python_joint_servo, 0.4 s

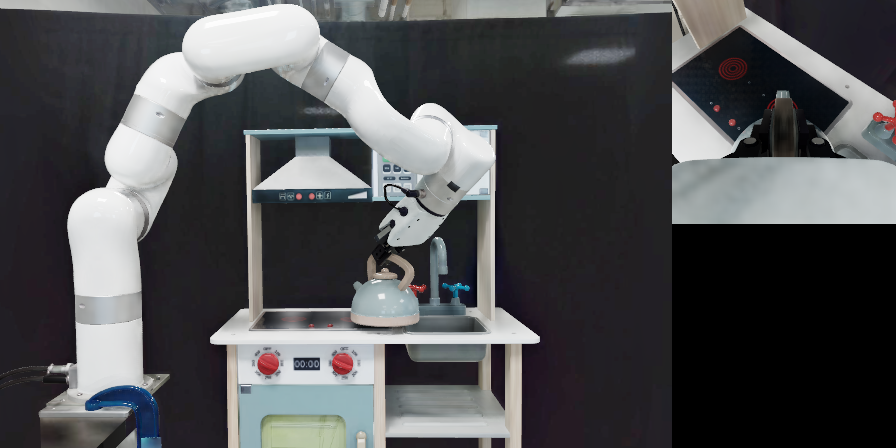R joints 8 26 -1 85 39 92 -135, 439 220 140, -50 57 -65, 75 66 0, 14. Camera 377 -864 248, -3 100 -4, 100 3 -1
arm.servo_j([0.132, 0.452, -0.010, 1.484, 0.673, 1.604, -2.356])
arm.gripper.move(0.014)

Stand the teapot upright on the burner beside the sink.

arm.servo_j([0.287, 0.423, -0.007, 1.431, 0.635, 1.633, -2.417])
arm.gripper.move(0.000)
